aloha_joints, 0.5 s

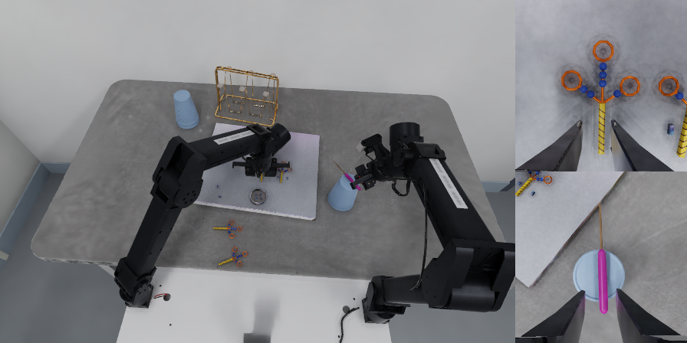R joints -2 76 63 -51 -15 -31, 311 -265 165, 39 25 -88, 54 -84 0, 23. L joints -40 131 106 -54 -10 -41, 388 11 31, 23 1 -97, 3 -100 0, 20. Camera -166 2 853, 57 2 -82, 6 -100 2
[-0.700, 2.284, 1.848, -0.941, -0.176, -0.715, 0.23, -0.028, 1.328, 1.095, -0.894, -0.266, -0.533, 0.27]

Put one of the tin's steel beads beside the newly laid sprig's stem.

[-0.702, 2.270, 1.867, -0.980, -0.168, -0.700, 0.24, -0.028, 1.328, 1.101, -0.900, -0.270, -0.535, 0.27]
